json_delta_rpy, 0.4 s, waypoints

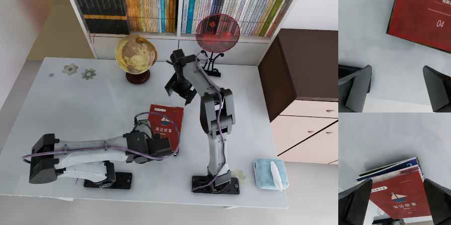R 381 -60 101, 16 -2 -99, -51 -86 -6, 87. L 98 74 102, 47 8 -88, 16 -99 0, 87. Camera -145 -27 917, 48 1 -88, 4 -100 1

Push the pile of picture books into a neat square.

{"right": {"position": {"x": 21.0, "y": 40.0, "z": -20.4}, "rotation": {"roll": -4.7, "pitch": -0.9, "yaw": 23.2}}, "left": {"position": {"x": -7.2, "y": -49.1, "z": -14.8}, "rotation": {"roll": 2.2, "pitch": -12.6, "yaw": -17.6}}}
